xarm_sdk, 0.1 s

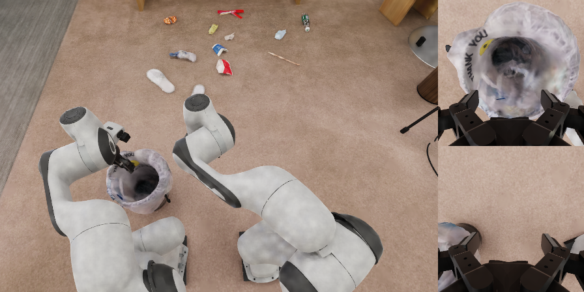R 319 10 365, 4 1 -100, -46 -89 -3, 85. L 284 329 362, -3 -1 -100, -47 -88 2, 85. Camera -95 -31 1181, 47 -2 -88, -7 -100 -1
right.set_servo_cartesian([319.4, 10.0, 365.3, -178.3, -1.6, -27.6])
right.set_gripper_position(850)
left.set_servo_cartesian([283.7, 328.8, 362.3, 178.6, 0.9, -28.4])
left.set_gripper_position(849)

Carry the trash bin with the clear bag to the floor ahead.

right.set_servo_cartesian([324.2, 63.7, 357.5, -177.8, 0.2, -14.7])
left.set_servo_cartesian([266.8, 347.9, 356.6, 177.4, 0.2, -15.0])
